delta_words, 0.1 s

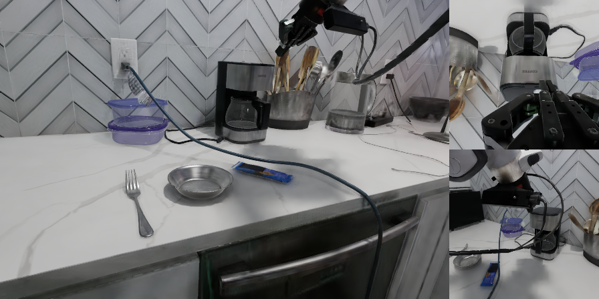R 153 -28 782, -41 73 54, -80 -1 -60, 0. Camera 262, 2 32 95, 100 -6 0

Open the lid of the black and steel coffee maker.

R right 6 away 14 tipaway 2 cw 1 tipleft 1
